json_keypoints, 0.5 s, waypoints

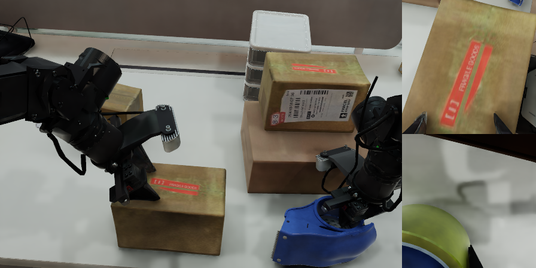R 309 -248 33, 0 7 -100, 41 -91 -7, 21. L 295 92 124, 12 -55 -82, -97 -25 2, 56. Camera -117 10 623, 73 1 -69, 5 -100 3
{"right": {"points": [309.2, -256.4, 152.8, 300.7, -229.0, 34.5, 317.3, -266.2, 31.7]}, "left": {"points": [280.2, 157.9, 223.3, 258.2, 82.3, 125.2, 331.7, 100.9, 123.6]}}

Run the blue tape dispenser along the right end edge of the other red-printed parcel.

{"right": {"points": [312.3, -257.7, 183.8, 304.3, -220.9, 66.3, 327.6, -273.3, 62.3]}, "left": {"points": [275.7, 160.6, 207.0, 248.6, 91.6, 105.1, 322.4, 111.8, 100.7]}}
